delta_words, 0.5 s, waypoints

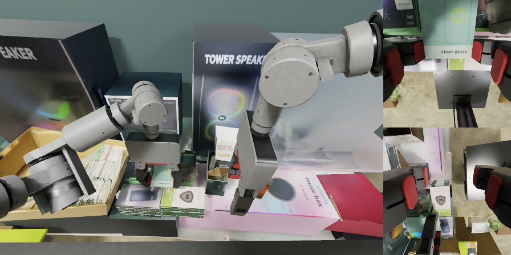R 160 544 275, 0 100 0, -12 0 -99, 106. L -121 673 376, -1 100 0, 100 1 -9, 83. Base. Camera 803, 1 67 74, 100 -2 0

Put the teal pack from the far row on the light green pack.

R right 0 tipaway 0 L left 31 up 51 tipnear 1 cw 3 close 14 B500500498
